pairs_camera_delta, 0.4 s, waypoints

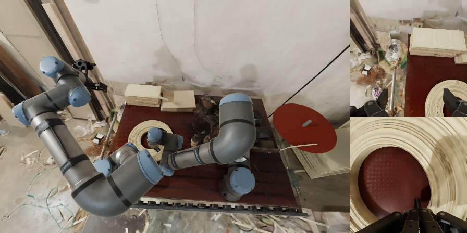R -156 211 1076, -16 39 91, 64 74 -21, 0. L -425 -142 847, 5 12 99, 100 2 -5, 88. Camera 1031, 0 -56 -83

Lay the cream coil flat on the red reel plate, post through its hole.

R: position x=+12 y=+27 z=-18 rotation rx=-0.1 ry=+0.0 rz=+0.0 grip=+1
